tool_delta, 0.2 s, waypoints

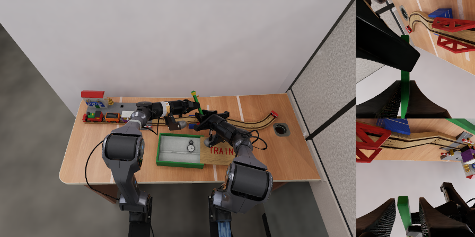R 97 767 468, -56 44 70, -83 -21 -52, 28. L 76 741 492, 89 32 32, -43 82 38, 10. Camera 921, 0 86 50, 100 0 0

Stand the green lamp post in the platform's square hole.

R495499501500499497501 L500500500500500500490
